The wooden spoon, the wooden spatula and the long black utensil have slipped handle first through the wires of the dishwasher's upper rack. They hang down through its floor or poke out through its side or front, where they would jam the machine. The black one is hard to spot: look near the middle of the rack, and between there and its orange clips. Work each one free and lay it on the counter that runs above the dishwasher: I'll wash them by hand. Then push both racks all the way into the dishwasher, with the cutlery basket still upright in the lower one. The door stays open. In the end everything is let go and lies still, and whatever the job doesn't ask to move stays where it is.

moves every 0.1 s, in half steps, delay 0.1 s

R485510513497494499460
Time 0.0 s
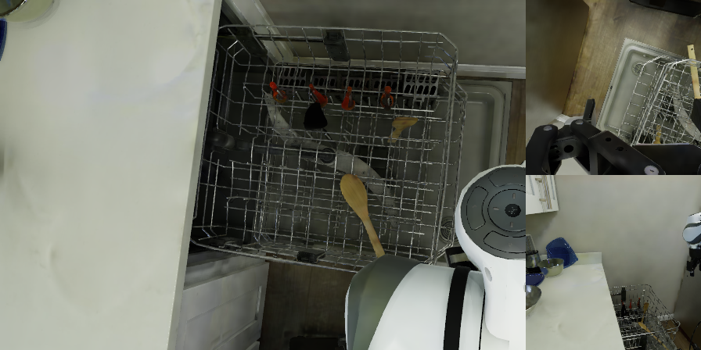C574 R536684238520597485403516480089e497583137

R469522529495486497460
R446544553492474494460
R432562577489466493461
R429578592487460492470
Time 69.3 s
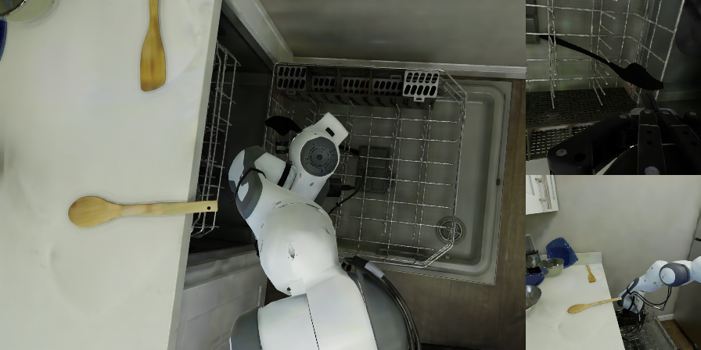C574 R444805298474594521404473500000e475658216

R539566491502496487500
R527562487501498491500
R518552484500498494500
R512540484
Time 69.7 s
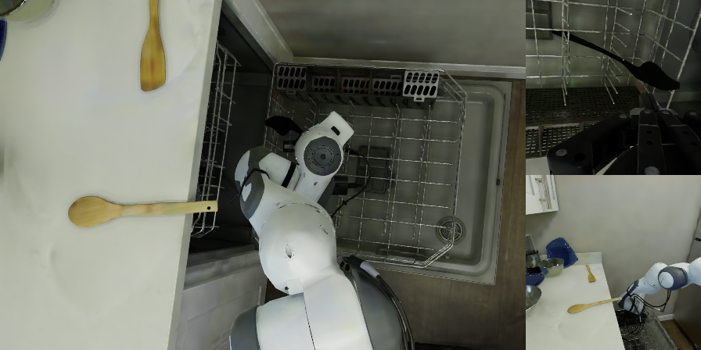C574 R448809299478595522403477500000e474662216

R506524487
R503508495
R499496498
R498490501
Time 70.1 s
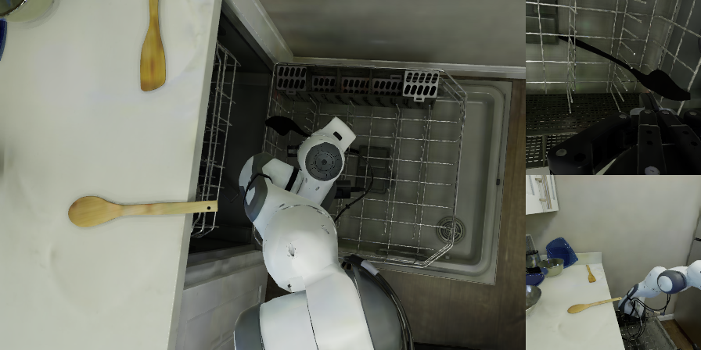C574 R449814298480595522402479499000e474666216

R499492498
R498494494
R500494494
R500494494
R500494494
R500494494
R499496492
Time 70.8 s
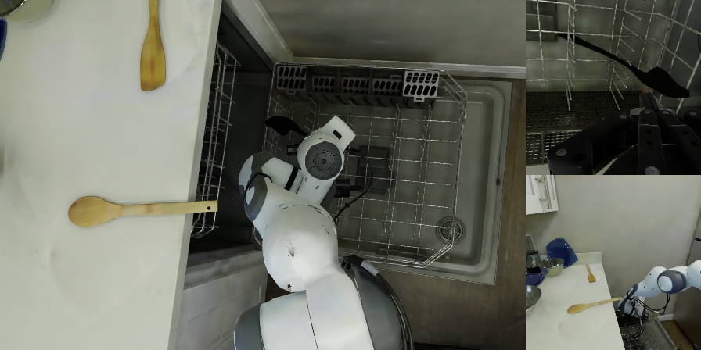C574 R449814298479595523402479498000e474666216

R499496492
R499498492
R500498494
hold
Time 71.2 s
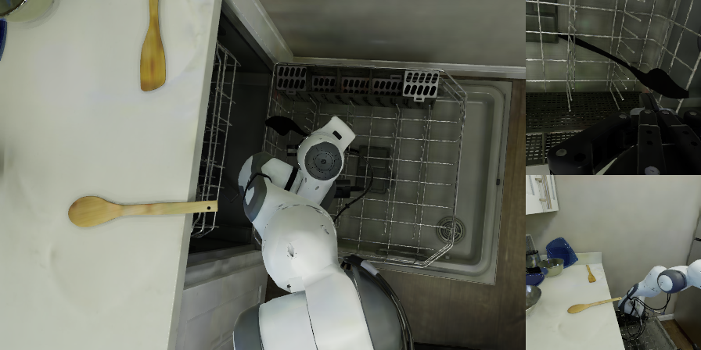C574 R449813298479595522402479499000e474665216

hold
hold
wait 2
R513474502504500499500
R527448500506500498500
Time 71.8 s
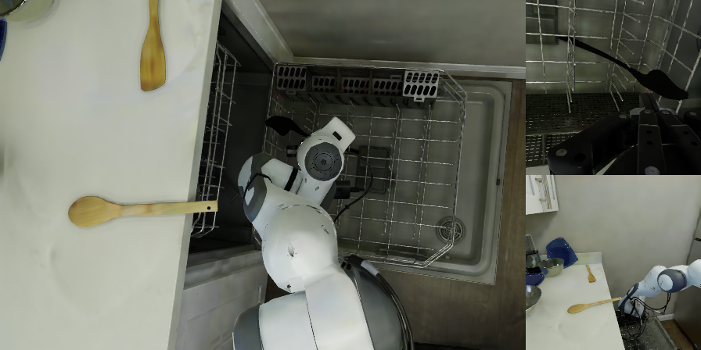C574 R449813297479595522402479499000e475663216

R542408501511500496540
R552376498513498496540
R549352497515498493540
R544340494515498493532
